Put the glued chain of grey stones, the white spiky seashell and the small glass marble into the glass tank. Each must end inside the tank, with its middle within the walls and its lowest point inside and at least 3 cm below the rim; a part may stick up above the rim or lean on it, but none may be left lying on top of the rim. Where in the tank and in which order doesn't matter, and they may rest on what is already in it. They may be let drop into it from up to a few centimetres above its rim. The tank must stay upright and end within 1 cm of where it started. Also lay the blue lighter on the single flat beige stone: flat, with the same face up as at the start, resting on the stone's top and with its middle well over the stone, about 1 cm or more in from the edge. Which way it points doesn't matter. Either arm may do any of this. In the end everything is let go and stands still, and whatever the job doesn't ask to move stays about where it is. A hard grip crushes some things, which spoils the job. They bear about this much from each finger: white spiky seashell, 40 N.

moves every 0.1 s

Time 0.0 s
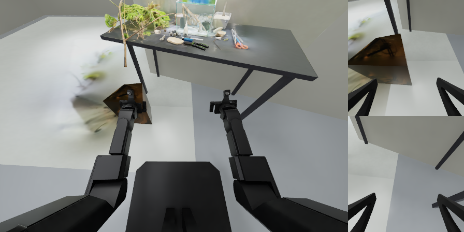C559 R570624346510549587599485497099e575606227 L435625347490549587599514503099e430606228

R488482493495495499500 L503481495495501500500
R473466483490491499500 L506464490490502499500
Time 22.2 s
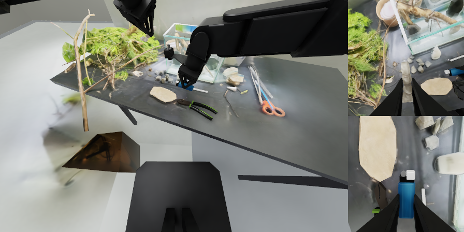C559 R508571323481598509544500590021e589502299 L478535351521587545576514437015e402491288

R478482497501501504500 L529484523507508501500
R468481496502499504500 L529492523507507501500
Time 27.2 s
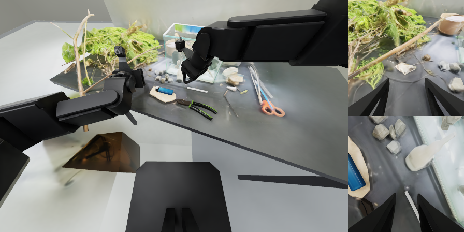C559 R512572332478595522571500571035e593508298 L452572345495541591600500506059e391550276

L502503502
L502503502
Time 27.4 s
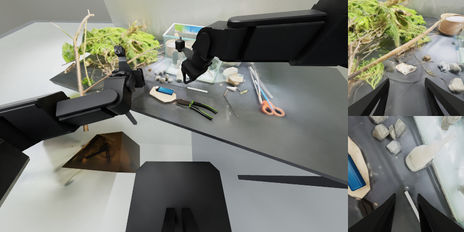C559 R512572332478595522571500571035e593508298 L452572345495541591600500506059e391550277

L502504501
L502504501
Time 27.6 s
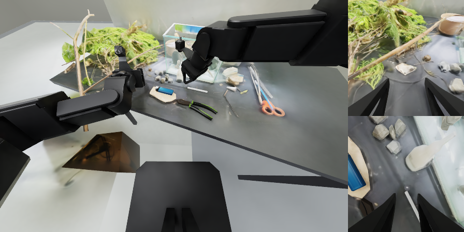C559 R512572332478595522571500571035e593508298 L452572346494541591600500506059e391550277

L502503501
hold
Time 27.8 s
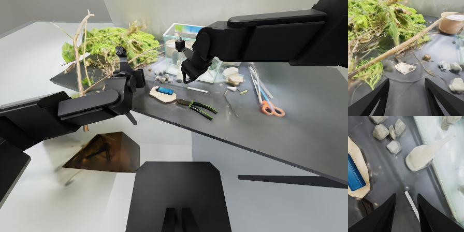C559 R512572332478595522571500571035e593508298 L452573346494542591600500506059e391551277

hold
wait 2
R499507502 L498504510502499500500
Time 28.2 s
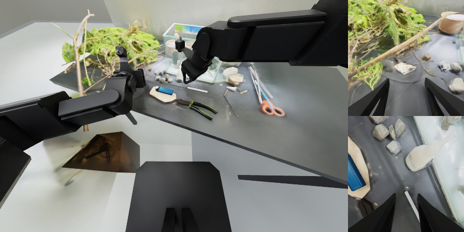C559 R512572333478595523571500571035e593508298 L452573346494541591600500506059e392551277

R499514504 L496509521503499500500
R498521504 L493514524
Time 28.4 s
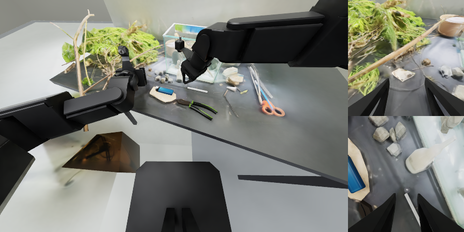C559 R511573333476594524570500571035e593509298 L452574351495539592600500505059e392553277

R497524503 L491515523499497500500
R499521504 L493509518
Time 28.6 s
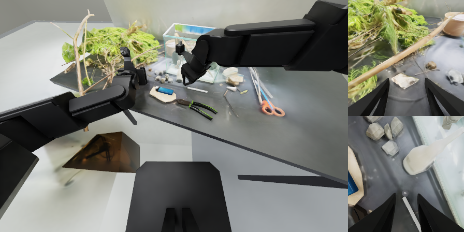C559 R512576334477594524571500570035e593511299 L451576355494539592600501506059e393554277

R498517502 L495507512e504510497
R497512501 L497504505e501508496
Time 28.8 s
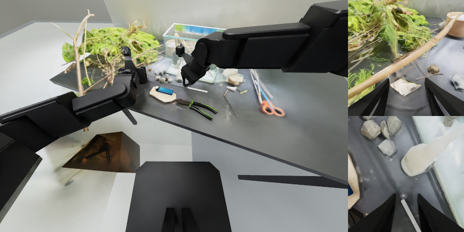C559 R511578334477594524571500570035e593512299 L451577357493539592600501507059e394555277

R497509500 L497503501
R499508500499500498495 L498501500500500499495
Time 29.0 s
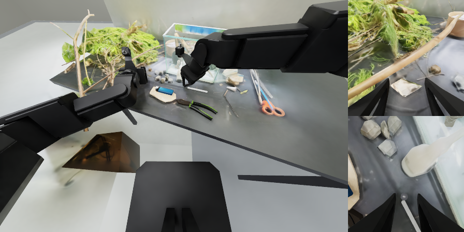C559 R511578335477594524571500570034e593512299 L451577358493539592600501507058e394556277

R499508500499500498495 L498500500500500499495
R498508499498499499491 L496502500499499499491
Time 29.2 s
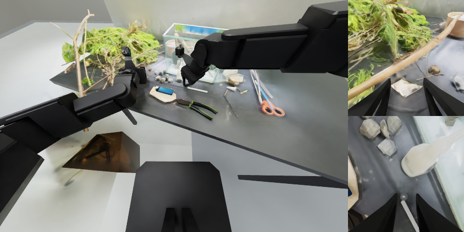C559 R511578335477595523571500571028e592512299 L451577358494539592600500507053e394556277

R498507500499499499491 L497501500500499499491
R499506500499500499491 L498501500500499500491
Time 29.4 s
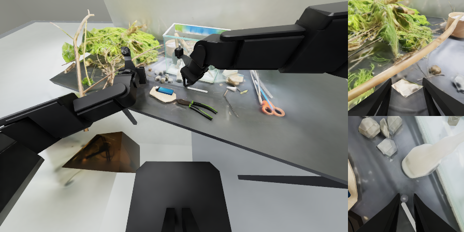C559 R511579335478595523571500571021e592513299 L451577358493539592600500507051e394557276

R499504499499500499491 L499501500500500500491
R500496499500500500491 L500497495500500500495
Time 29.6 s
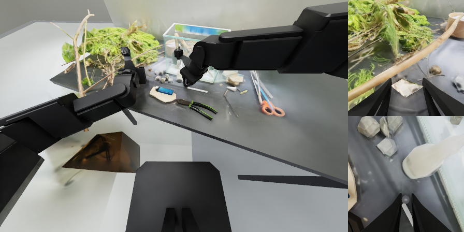C559 R511580335478595523571500571014e591513300 L451577358493539592600500508051e394557276

R502490498500500500493 L500494490499500500495
R503485498500500500495 L504491485500501500495
